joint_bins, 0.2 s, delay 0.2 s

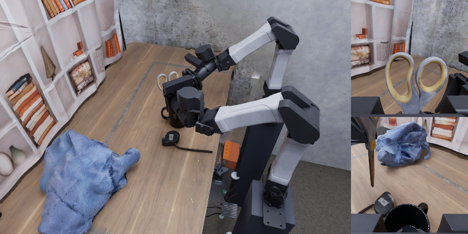R joints 10 92 51 14 -38 -15, 403 -80 129, 59 73 -35, 77 -63 -3, 22. L joints -9 90 55 32 43 -5, 424 59 232, 61 -79 -4, -79 -61 11, 24. Camera 228 751 807, 18 -71 -68, -97 -25 0

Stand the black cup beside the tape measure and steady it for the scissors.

126 132 120 144 123 129 74 114 136 134 130 114 128 0
